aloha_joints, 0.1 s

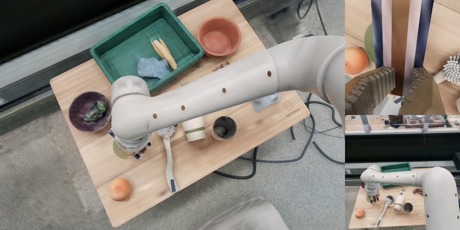R joints 3 52 73 81 -40 74 -129, 499 192 108, -11 22 -97, 40 -88 -24, 49. Camera 361 149 860, 22 -12 -97, -46 -89 0
[0.050, 0.913, 1.272, 1.410, -0.705, 1.285, -2.259, 0.30]

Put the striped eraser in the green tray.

[0.044, 0.887, 1.283, 1.399, -0.684, 1.304, -2.265, 0.26]
